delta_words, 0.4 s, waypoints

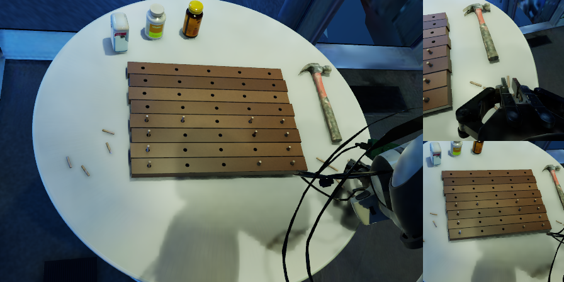R 553 799 439, 8 70 71, 99 2 -13, 18. Camera 850, 19 85 49, 98 -21 0

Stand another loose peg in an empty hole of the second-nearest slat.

R right 5 down 18 near 15 tipnear 1 cw 1 tipright 1
